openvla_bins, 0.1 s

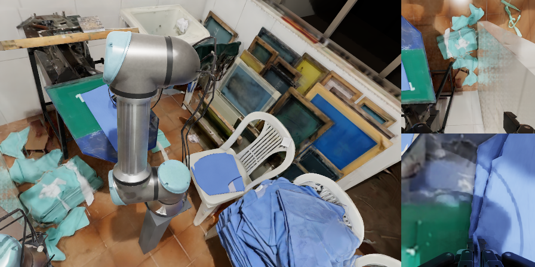R -380 -140 1170, -27 59 76, -74 38 -55, 9. L -581 -125 571, -50 19 84, -78 31 -54, 87. Camera 937, 26 -59 -76

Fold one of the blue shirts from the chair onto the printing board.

128 128 128 128 128 128 108 128 128 128 128 128 128 254
